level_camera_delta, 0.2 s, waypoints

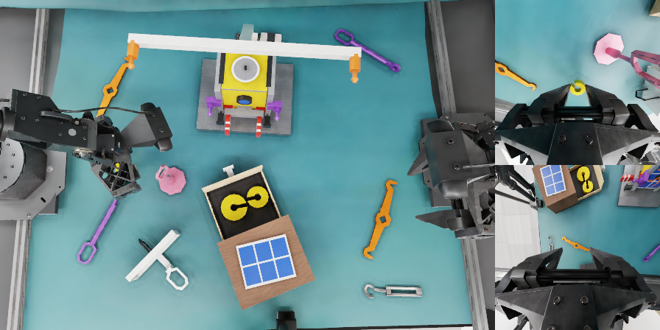R 264 564 69, -40 90 -14, -3 14 99, 63. L -244 738 144, -2 100 -1, 44 0 -90, 34. Camera 778, 0 98 20, 100 0 0

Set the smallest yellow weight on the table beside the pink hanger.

R500500501500500500500 L496520505501498501488
